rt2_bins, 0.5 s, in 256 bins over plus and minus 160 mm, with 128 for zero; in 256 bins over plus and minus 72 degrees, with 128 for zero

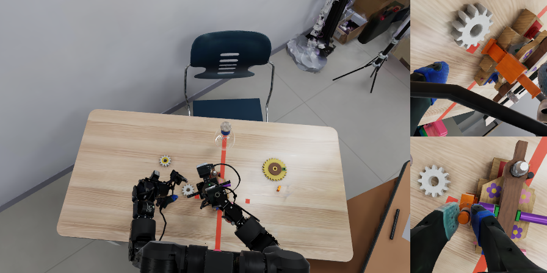R 311 70 124, 45 22 -87, 43 -90 -1, 9. L 300 165 73, 29 -61 -74, 66 -43 62, 80. Camera -28 50 1249, 44 3 -90, 9 -100 1

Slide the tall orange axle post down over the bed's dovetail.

0 127 127 125 128 128 128 255 128 128 128 128 128 128 38
